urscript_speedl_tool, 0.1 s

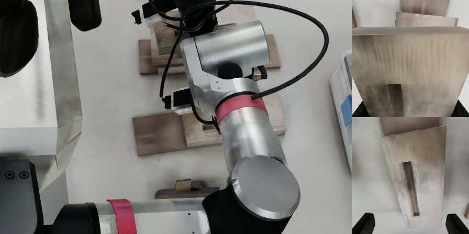R 108 887 368, 16 99 1, 1 -1 100, 85. L 44 856 537, 9 100 -4, -16 6 98, 81. Camera 988, 0 93 38, 100 0 0

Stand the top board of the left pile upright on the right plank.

speedl(in_tool([0.012, -0.147, -0.106, 0.10, 0.02, 1.34]), a=5) # right
rq_move(0) # right
speedl(in_tool([0.052, -0.074, -0.060, 0.66, 0.39, -0.83]), a=5) # left
rq_move(52) # left
